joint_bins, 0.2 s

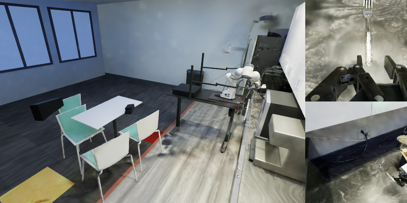R joints -74 58 75 -156 -133 125 -78, 443 134 71, 58 1 -82, 2 -100 -1, 41. Camera 162 -2722 1048, -46 78 -41, 86 51 0

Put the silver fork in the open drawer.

128 128 127 128 127 128 129 118
